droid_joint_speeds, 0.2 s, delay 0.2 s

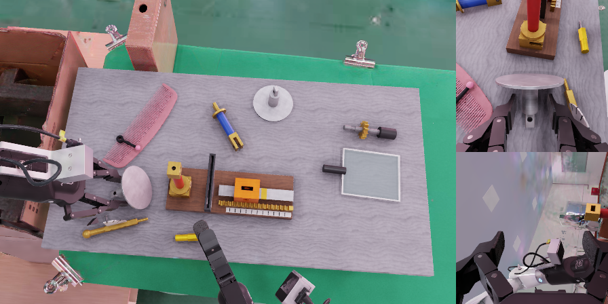R joints -163 74 108 62 38 -77 -32, 348 51 349, 81 48 34, 30 17 -94, 90. L joints 73 -44 -57 -35 17 75 23, 426 210 193, 11 -65 -75, -98 -18 1, 40. Camera 232 3 990, 34 3 -94, 8 -100 0

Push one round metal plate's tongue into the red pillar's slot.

[0.00, 0.00, 0.00, 0.00, 0.00, 0.00, 0.00, 0.07, 0.03, -0.05, -0.02, 0.08, -0.02, 0.04, 0.05, 1.00]
